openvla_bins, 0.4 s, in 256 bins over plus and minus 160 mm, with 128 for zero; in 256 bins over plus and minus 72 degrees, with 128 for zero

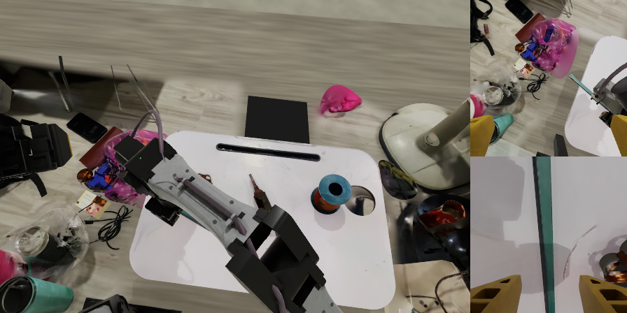R -134 118 669, 0 44 90, 52 -77 38, 44. L -321 -4 429, -9 -2 100, 98 -19 9, 94. Camera 696, 0 -43 -90

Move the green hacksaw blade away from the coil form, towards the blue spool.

128 128 128 128 128 128 119 128 128 128 128 128 128 255
